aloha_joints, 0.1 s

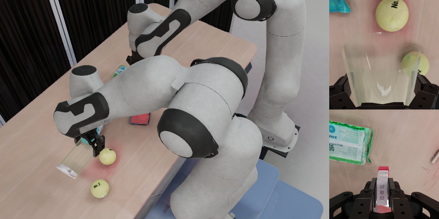R joints 15 14 -5 -128 4 143 32, 537 -148 112, 0 2 -100, -94 -34 -1, 14. L joints -23 -4 23 -143 23 137 27, 456 286 163, 0 24 -97, -100 -1 0, 72. Camera -83 614 1135, 33 -50 -80, -84 -55 0
[-0.408, -0.078, 0.400, -2.503, 0.410, 2.388, 0.464, 0.85, 0.269, 0.250, -0.088, -2.241, 0.073, 2.494, 0.563, 0.16]

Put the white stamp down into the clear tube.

[-0.450, -0.078, 0.367, -2.479, 0.310, 2.363, 0.470, 0.38, 0.243, 0.162, -0.077, -2.263, 0.141, 2.429, 0.505, 0.00]
